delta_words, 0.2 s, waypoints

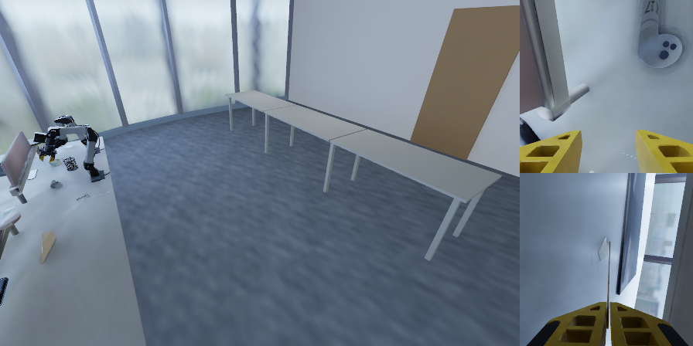R -2189 1080 2194, -66 36 -66, -27 -93 -24, 1. L -1661 878 1690, -40 88 -26, 74 47 47, 33. Camera 1129, 0 51 86, 100 0 0

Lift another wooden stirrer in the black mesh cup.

R right 32 down 14 away 22 tipaway 2 ccw 1 tipright 3 close 1 L right 0 close 1
